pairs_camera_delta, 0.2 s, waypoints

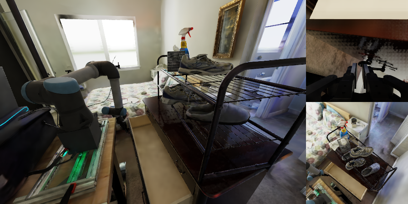R -263 285 1052, 62 74 -26, 43 -60 -67, 9. Camera 442, -5 -90 -43

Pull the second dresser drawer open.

position x=-5 y=-1 z=+1 rotation rx=+0.6 ry=+0.0 rz=+0.0 grip=+11
